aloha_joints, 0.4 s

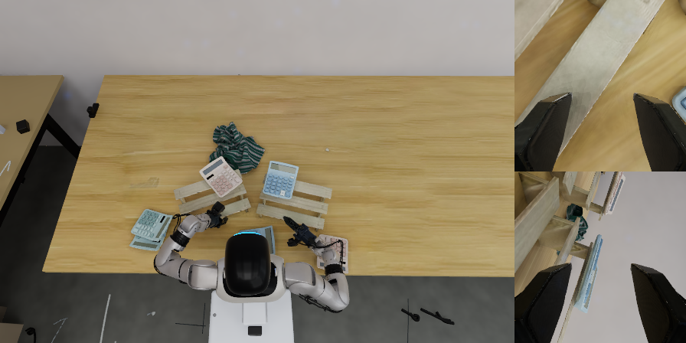R joints 23 -45 -2 -11 -79 -36 -28, 251 -132 125, 70 72 -2, -23 26 94, 46. L joints -22 54 -23 -23 -69 71 8, 286 133 67, 48 -35 -80, -58 -81 1, 46. Camera -166 -20 1192, 51 0 -86, 0 -100 0
[-0.386, 0.948, -0.400, -0.403, -1.200, 1.232, 0.143, 0.54, 0.398, -0.790, -0.029, -0.186, -1.378, -0.621, -0.493, 0.54]

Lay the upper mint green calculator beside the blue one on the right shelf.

[-0.247, 1.122, -0.343, -0.545, -1.115, 1.187, 0.194, 0.55, 0.458, -0.906, -0.076, -0.210, -1.452, -0.660, -0.614, 0.55]
